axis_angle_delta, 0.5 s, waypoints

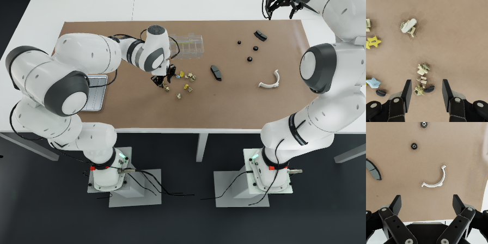R 520 -410 337, -6 -6 -100, -3 -100 6, 87. L 366 119 72, 0 0 -100, -63 78 0, 46. Camera -302 3 987, 43 2 -90, 1 -100 -2

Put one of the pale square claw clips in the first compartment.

left position: 0.5 -0.6 -1.4; rotation: 0.20 -0.55 -0.81 0.5; gripper: 4.6
